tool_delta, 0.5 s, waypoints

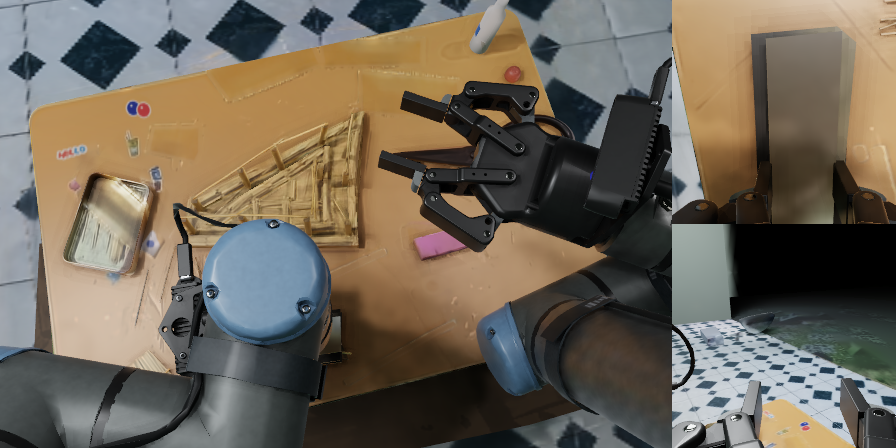R 52 482 220, -93 0 36, 36 0 93, 49. L -41 692 80, 0 100 0, -13 0 99, 36. Camera 722, 0 96 28, 100 0 0

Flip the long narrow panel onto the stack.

R500500500500500500501 L501500490500500501515
